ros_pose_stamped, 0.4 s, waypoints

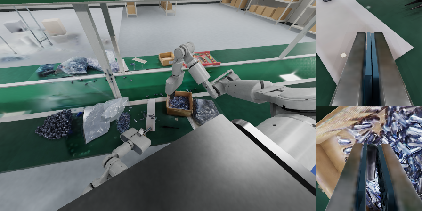R 478 -384 116, 0 1 -100, 40 -92 -1, 6. L 377 -139 15, 38 -80 -47, -91 -42 -1, 0. Base. Head -28 52. Camera 54 -29 689, 55 -31 -78, -49 -87 0
right_pose: {position: {x: 0.4783, y: -0.3841, z: 0.1161}, orientation: {x: -0.979, y: -0.205, z: -0.002, w: 0.003}}
right_gripper: {position: 0.0064}
left_pose: {position: {x: 0.3774, y: -0.1392, z: 0.0147}, orientation: {x: 0.721, y: -0.463, z: 0.438, w: 0.274}}
left_gripper: {position: 0.0000}
base: {forward: 0.0000, left: 0.0000, turn_left: 0.000}
head: {pan: -0.497, tilt: 0.901}

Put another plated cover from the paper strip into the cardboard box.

right_pose: {position: {x: 0.4664, y: -0.4462, z: 0.0711}, orientation: {x: -0.977, y: -0.212, z: -0.001, w: 0.000}}
right_gripper: {position: 0.0014}
left_pose: {position: {x: 0.3778, y: -0.1385, z: 0.0147}, orientation: {x: 0.723, y: -0.465, z: 0.434, w: 0.271}}
